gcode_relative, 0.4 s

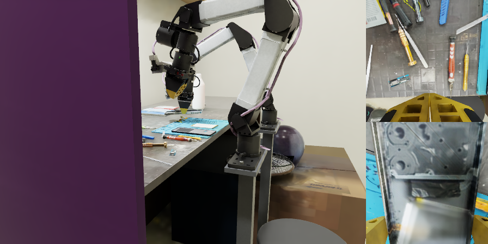R 376 -166 55, 9 6 -99, 34 -94 -2, 76. L 247 205 166, 30 0 -95, 0 -100 0, 0. Camera -134 961 250, 41 -89 -20, -91 -42 -1

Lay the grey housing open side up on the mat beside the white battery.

T1 G91 G1 X-45.6 Y-7.2 Z1.5 A0.1 B0.0 C-7.9 S64.8
